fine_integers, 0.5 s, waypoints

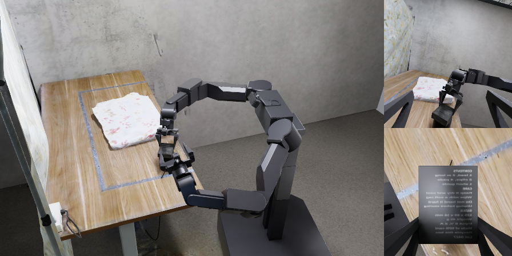R 641 -2 120, 11 42 -90, 97 -25 0, 69. L 630 265 301, 23 -91 35, -96 -15 23, 99. Base. Camera 709 1510 1263, -11 -82 -56, -99 13 0
64131,-153,11977,-22351,-17288,-5061,6911,63037,26462,30129,11413,-6845,13596,9864,0,0,0

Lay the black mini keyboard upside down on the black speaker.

64131,-492,11653,-22420,-17328,-4955,10000,63037,26462,30129,11413,-6845,13595,9992,0,0,2
